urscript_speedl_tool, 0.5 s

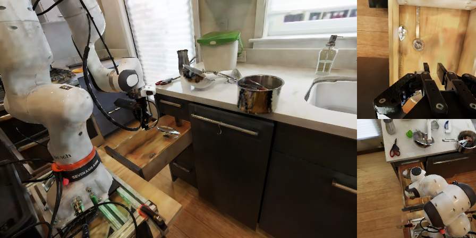R -239 469 770, -2 100 -5, -79 1 61, 17. Camera 366, -7 50 86, 99 13 0

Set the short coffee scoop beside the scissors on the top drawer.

speedl(in_tool([0.055, -0.018, 0.100, 0.05, -0.03, -0.01]), a=5)
rq_move(203)
